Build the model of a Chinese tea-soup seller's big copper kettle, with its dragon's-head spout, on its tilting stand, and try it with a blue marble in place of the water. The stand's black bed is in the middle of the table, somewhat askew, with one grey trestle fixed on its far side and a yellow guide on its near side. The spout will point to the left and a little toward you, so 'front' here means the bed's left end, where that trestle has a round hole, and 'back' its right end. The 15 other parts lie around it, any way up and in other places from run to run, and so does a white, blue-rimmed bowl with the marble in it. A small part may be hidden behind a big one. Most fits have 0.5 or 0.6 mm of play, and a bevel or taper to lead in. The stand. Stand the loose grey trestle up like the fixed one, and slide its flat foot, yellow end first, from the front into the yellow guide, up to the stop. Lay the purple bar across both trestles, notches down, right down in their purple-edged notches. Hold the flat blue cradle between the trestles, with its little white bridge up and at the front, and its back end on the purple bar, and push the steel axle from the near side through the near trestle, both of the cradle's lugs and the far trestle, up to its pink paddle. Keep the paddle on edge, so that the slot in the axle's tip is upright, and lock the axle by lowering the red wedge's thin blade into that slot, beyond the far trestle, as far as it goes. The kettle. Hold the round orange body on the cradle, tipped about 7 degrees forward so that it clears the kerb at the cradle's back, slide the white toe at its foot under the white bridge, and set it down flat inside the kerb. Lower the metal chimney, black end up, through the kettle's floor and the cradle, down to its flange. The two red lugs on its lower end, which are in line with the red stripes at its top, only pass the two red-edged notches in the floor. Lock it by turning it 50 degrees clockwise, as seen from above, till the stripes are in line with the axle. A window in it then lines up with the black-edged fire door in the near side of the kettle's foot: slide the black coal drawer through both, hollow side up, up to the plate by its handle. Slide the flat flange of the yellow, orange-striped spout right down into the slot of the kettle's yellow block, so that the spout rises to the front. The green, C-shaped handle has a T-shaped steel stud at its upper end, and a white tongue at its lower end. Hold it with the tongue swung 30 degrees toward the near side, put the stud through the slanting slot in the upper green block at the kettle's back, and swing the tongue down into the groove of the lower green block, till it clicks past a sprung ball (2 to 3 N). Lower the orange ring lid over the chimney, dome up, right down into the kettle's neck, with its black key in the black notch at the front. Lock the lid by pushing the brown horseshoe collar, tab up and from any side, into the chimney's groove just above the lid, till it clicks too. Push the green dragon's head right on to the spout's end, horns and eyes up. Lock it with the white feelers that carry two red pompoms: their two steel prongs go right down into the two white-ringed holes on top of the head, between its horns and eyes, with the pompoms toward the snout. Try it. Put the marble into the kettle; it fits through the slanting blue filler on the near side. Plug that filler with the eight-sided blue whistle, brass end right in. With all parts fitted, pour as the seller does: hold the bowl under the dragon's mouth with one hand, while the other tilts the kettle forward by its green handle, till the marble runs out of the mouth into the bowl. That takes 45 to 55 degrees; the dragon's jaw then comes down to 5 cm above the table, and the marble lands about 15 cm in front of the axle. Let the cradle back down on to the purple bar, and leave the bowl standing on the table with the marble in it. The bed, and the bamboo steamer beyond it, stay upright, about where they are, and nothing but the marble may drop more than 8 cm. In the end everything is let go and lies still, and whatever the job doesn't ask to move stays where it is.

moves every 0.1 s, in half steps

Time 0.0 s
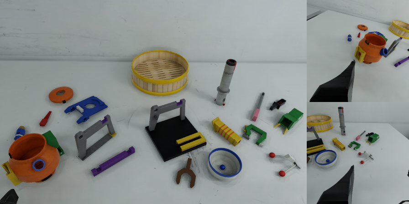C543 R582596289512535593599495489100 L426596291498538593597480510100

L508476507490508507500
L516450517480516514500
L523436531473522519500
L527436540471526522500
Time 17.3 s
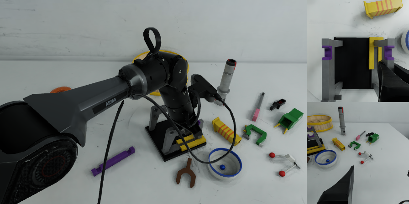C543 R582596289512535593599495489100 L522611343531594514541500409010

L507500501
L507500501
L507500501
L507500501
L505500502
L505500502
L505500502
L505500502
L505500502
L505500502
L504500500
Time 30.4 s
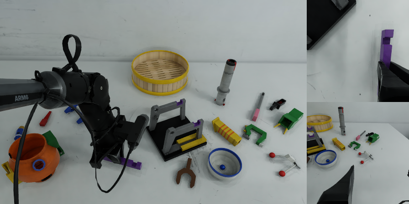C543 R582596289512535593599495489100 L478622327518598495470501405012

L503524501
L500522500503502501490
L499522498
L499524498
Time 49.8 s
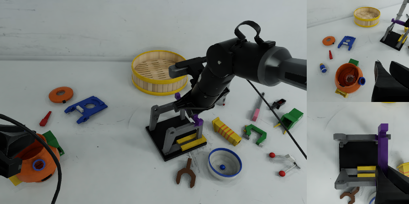C543 R524605352487594532591499541012 L444575310535555576590503456021

R502516499
R502514499
R503512501
R503510501
R502510499
R502510499
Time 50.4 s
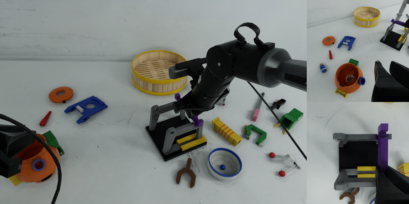C543 R524605352487594532591499541012 L444575310535555576590503456021

R502510499
R503508501
R503506501
R502504499
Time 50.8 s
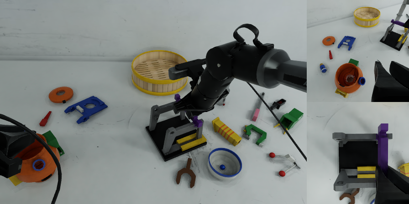C543 R524606352487594532591499541012 L444575310535555576590503456021

hold
hold
hold
hold
R500504500500498500509
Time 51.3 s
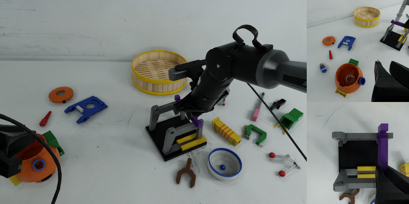C543 R524607351487594531591499541012 L444575310535555576590503456021

R500510500
R498512501
R498512501
R497514499
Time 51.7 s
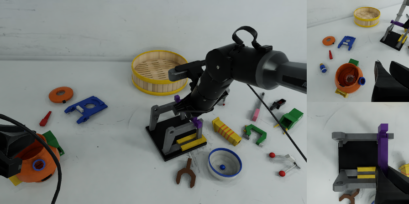C543 R524607352487594532591499542012 L444575310535555576590503456021

R499518498
R501518497
R501516497
R500516496
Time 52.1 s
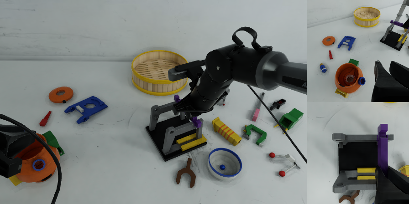C543 R524607352486593533591499542012 L444575310535555576590503456021

R502516495
R502516495
R502516495
R502516495
R502514495
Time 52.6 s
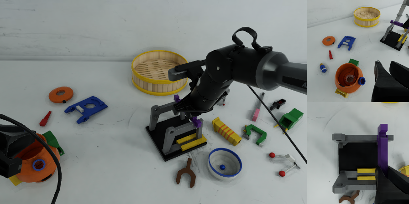C543 R524607352486593533591499542012 L444575310535555576590503456021

R502514495
R501516493
R501514493
R502514495
R502514495
R502514495
R501514493
R502512495
R502512495
R502496495
R501480493
R500482491
R499484489
R500484491
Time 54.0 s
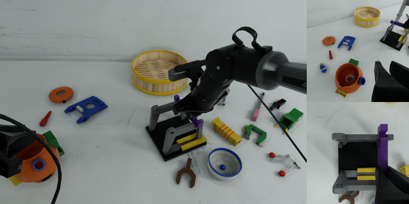C543 R524607352486593533591499542012 L444575310535555576590503456021

R501484493
R502488495
R502494495
R502496495
R501500493
R503500492
R503498492
R503498492
R503498492
R503498492
R503498492
R502498495
R502498495
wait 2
R502498495
R503498492
R503498492
R500498496
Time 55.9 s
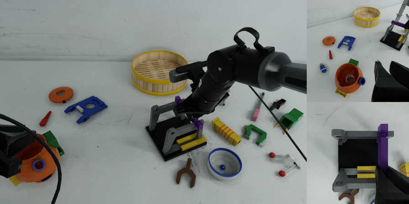C543 R525607351487594532591499542012 L444575310535555576590503456021

R502498504
R504496509
R497496508
R490498502
R486496504
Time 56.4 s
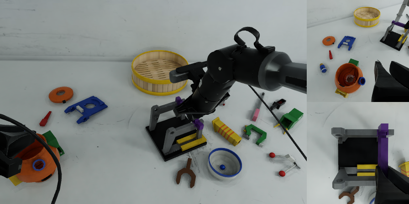C543 R525607350487594531591499542012 L444575310535555576590503456021

R490496507
R490496507
R492498512
R495500518
R495500518
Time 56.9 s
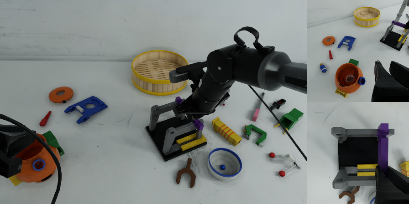C543 R525607350487594531591499542012 L444575310535555576590503456021

R495500513
R497502508
R495502509
R498502510
R498502510
R498502510
R496502511
R495502509
R497502508
R497502508
R497502508
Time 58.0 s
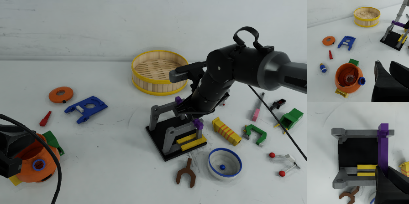C543 R525607350487594531591499542012 L444575310535555576590503456021

R496502506
R497502503
R497502503
hold
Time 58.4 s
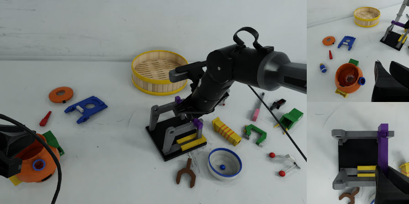C543 R525607351487594532591499542012 L444575310535555576590503456021

hold
hold
hold
R500492500 L508504498491498489500
R500482500 L517508499480494476500
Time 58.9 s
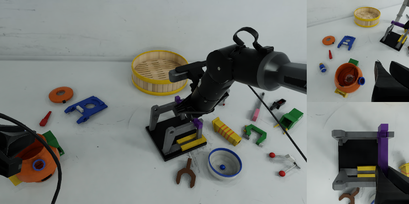C543 R524607351487594532591499542012 L444575310536555575590500457021

R500474500 L523510498472492467500
R502466499 L528508498468492464500
R503458497 L528506498466490465507
R501450497 L527506496466490465507
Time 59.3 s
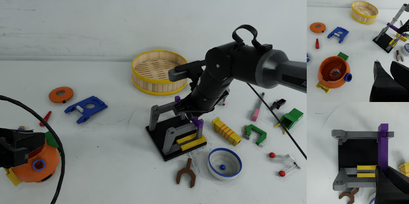C543 R525607351488595530591498542012 L448577310543559569590475465025

R512424501513502500500 L523506496468490468500
R521400503527502496500 L520506495470492472500
R524392504531502497500 L516502497474492477500
R525388517541506499500 L519502498473490475500
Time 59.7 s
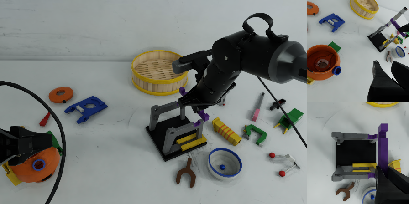C543 R528598351491592538590492542012 L451578309548562562587457475027

R524390529548508500500 L521504497468490473500
R520392535554510504500 L523506496464488470500
R516392539557508505500 L524504495462488469500
R507394534557502509500 L525504493463488471500
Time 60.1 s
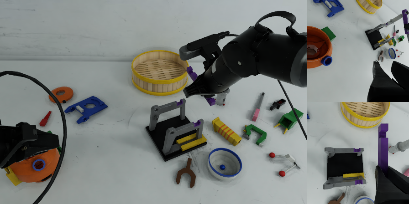C543 R531588357493580559591481536012 L454580308553565554580441492027

R501394530558498511500 L525502493461488472500
R492396521557492514500 L525502493461488472500
R484400514554486517500 L525502493459488473500
R474410496550476517500 L525504493460488474500
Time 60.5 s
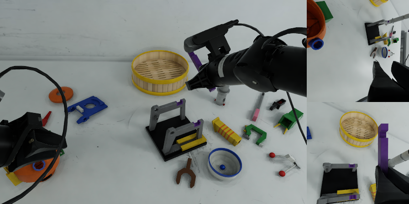C543 R530580360488564576591476535012 L457581307559567546571431510027

R468420484546470514500 L526502495460486474500
R466438465538464511500 L528504494458486475500
R464454450531460510500 L528502494459486477500
R469472437523458507500 L527502492460488479500
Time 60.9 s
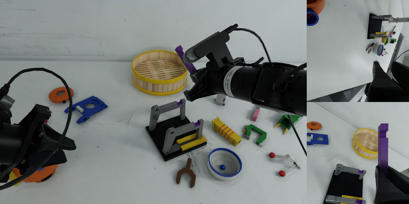C543 R523577354465549580581473552012 L461583306565568534558427536027

R477486429518460505500 L525502493460488481500
R486484445515472504500 L520500495469492485500
R491488447513474505500 L520500495472494486500
R494494443511476504500 L520500495472494486500
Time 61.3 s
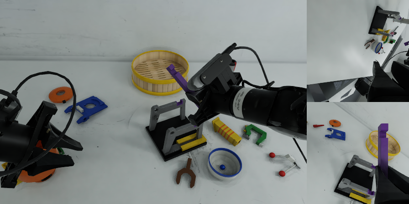C543 R520581345452547574571472564012 L464584306568568527550430550027

R493498437508472503500 L520500495472494486500
R492504433505472502500 L522500494472492486500
R493506431504472500500 L522502494472492486500
R492508429503472501500 L524502495470494487500
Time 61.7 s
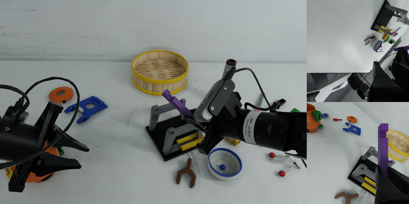C543 R518590332439550562556472578012 L467585305572567520542436565027

R495496452503482503500 L518500496479496492500
R495496452503484503500 L518500496479496492500
R497500444503482503500 L521502497476496491500
R496508434503478503500 L524502495471494489500
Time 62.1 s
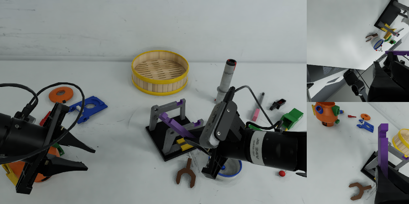C543 R517594323434552554549474584012 L469586304573566516537442572027

R496498453503482503500 L520500495476496491500
R494498452504482505500 L522502494477496493500
R492502444504480505500 L526504495476496491500
R491510432502478505500 L529506496472496491500
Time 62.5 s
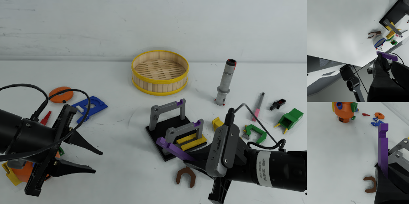C543 R516600313428553544538477590012 L473587303575565510532450581027

R494500452504484505500 L523504498479496492500
R483502457505484506500 L527506496477496493500
R473506455506482508500 L532510494475496494500
R469512452504482509500 L533512496473494493500
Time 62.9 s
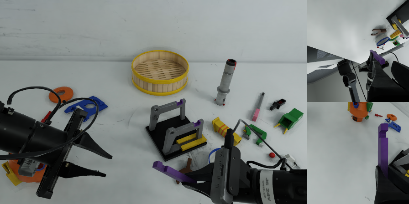C543 R514605302422553534527479594012 L478589302578563503528462588027

R472508462502486508500 L527510501478494495500
R473504484502492505500 L529512500483494497500
R471502500504496505500 L530516499484496499500
R472500506504498505500 L530518499486496498500
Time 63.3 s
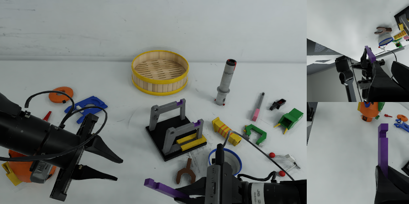C543 R510610298420553529522481596012 L482592301579562499524471592027

R476496509506500504500 L526518499486496498500
R476490511506500504500 L522514499488496499500
R477486513507500506500 L518514496488496499500
R480486514507500506500 L515514495491498500500
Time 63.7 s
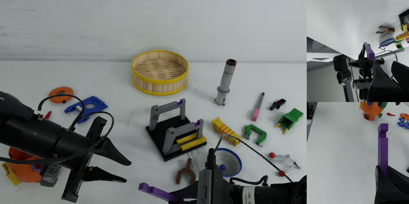C543 R508613297420553528521481596012 L486594301579561498522475594027

R480486514507500506500 L515514495491498500500
R480484514505500506500 L515516495489498501500
R482480513505502506500 L511514495491498500500
R485478511505502506500 L506510495493498499500
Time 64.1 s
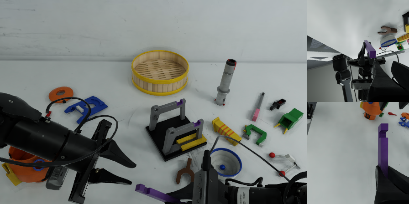C543 R506614297420553528521481596012 L488595301579561497521478595027

R488476512507502506500 L503508497
R490476511507500506500 L503506497
R490476511507500506500 L501506497
R490478511504500505500 L501506497
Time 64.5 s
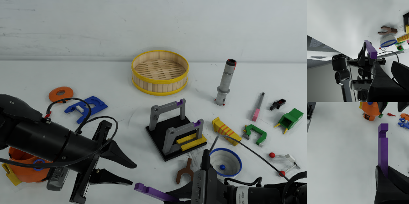C543 R506614298420553528521480596012 L488595301579561497521478595027

R493480508504500505500 L501504497
R496484506 L501502497
R496488502
R498492501
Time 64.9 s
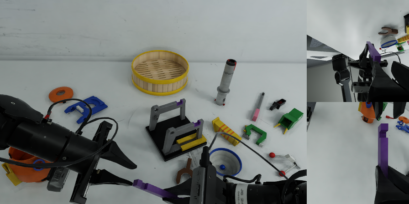C543 R505612299419551529521479595012 L488596301579561496521479596027

R498494501
hold
hold
hold
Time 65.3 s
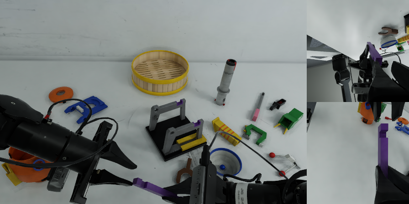C543 R505611299419550530522479595012 L488596301579561496521479596027

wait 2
L514518496
L526532495501502502500
L530538499
L520526506506500504500
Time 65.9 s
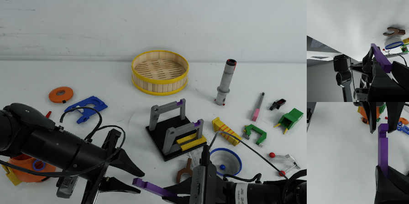C543 R505611299419550530522479595012 L492600299579561494522481596027

L517520508505498502500
L517518508
L516518506
L514516507
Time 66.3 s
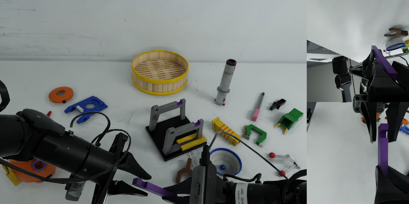C543 R505611299419550530522479595012 L495603299579561494522481596027

L512514508
L508510507
L508510507
L510512507
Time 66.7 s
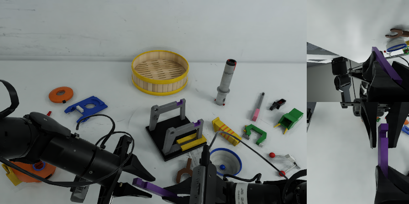C543 R505611299419550530522479595012 L497604299579561494522481596027

L509512505
L505508506
L501506506
L499504507
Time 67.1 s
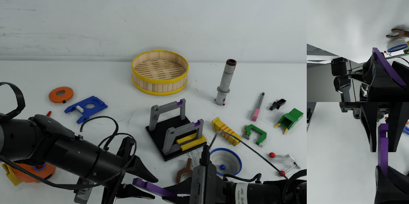C543 R505611299419550530522479595012 L498605299579561494522481596027

L499504507
L498504505
L498502505
L498502505
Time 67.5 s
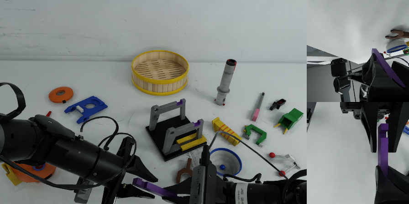C543 R505611299419550530522479595012 L498606300579561495522480596027

hold
hold
hold
hold
L500500500500500500473
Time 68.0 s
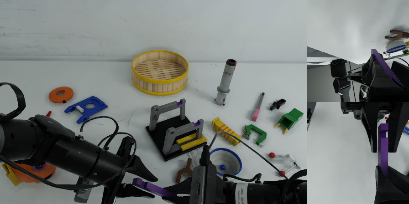C543 R505611299419550530522479595012 L498606300579562495522480595020

L498500501500500500473
L499498503500500500487
L499498503500500500490
L499498503500500500490
L499498503500500500490
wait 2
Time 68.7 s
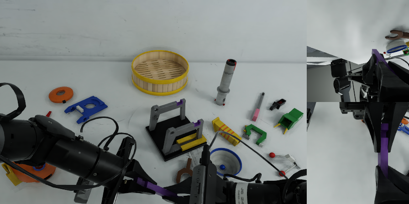C543 R505611299419550530522479595012 L498606300579562495522480595011

R499502498500500500521
R499502498500500500521
R502500499500500500511
hold
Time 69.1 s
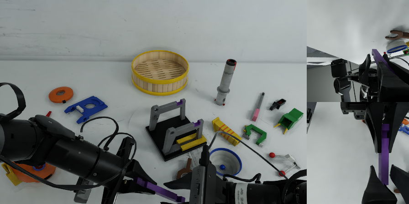C543 R504611299419550529522479595032 L498606300579562495522479595011

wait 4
R512494497
R523488492
R534484487
R540484486
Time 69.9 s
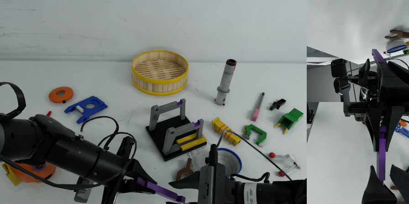C543 R508608298418550530521478595032 L498606300579562495522479595012

R542484485 L496492500512508508490
R540484486 L489484501525516515490
R547468487503502501500 L485482505532520518490
R553452491508502503500 L484482507535520519490
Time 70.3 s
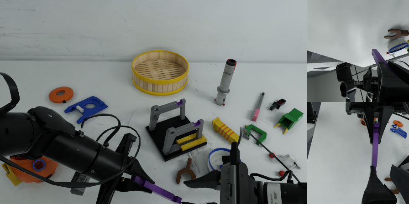C543 R515603296418549531522476595032 L496604300574567495532472590012

R543458493508502503500 L486488508529516515490
R545456493513500500500 L488490512529514515490
R552450494521502497500 L487490515531516515490
R546456494521502497500 L489490514530512513490
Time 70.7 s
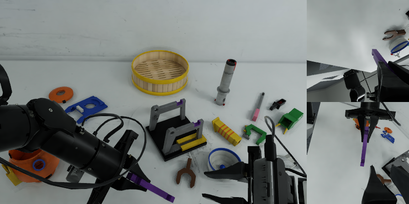C543 R523594296418544537522465591032 L494603301567574498544463582012

R541458494526504495495 L488488517534514513490
R540456495532504492495 L486486522538518516490
R537452499535506490500 L486484526543522518490
R531452501537506490500 L485484529546524519490
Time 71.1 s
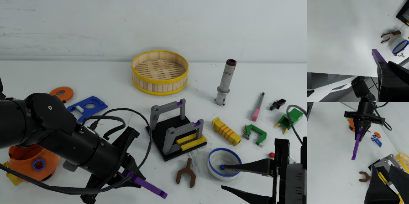C543 R529585295421539546522447582028 L491602303560580503556455570012

R526452504540506491500 L488482532547524516490
R522450505542504492500 L489482534549524515490
R519448507542504492500 L491478533549524515490
R516446506542504492500 L492476535549526515490
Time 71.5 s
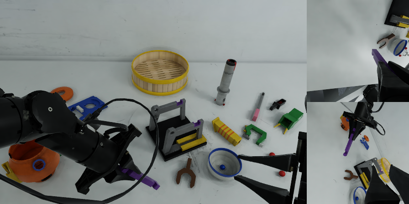C543 R532578295423532555519430569028 L489601306554583512567449553012

R513442509543506493500 L494474536549526515490
R512438512544506495500 L495472537549526515490
R512434512544508495500 L499470536549526515490
R513430514546508494500 L500468538548528513490
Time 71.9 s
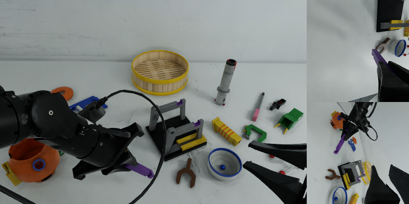C543 R533569295424521562516414548028 L487599310548585522579447530012

R514430516544510495500 L503466536548528513490
R518430520545512497500 L505462535548528513490
R526448539536514497500 L507460534548528513490
R536468559527518496500 L507458534548528513490
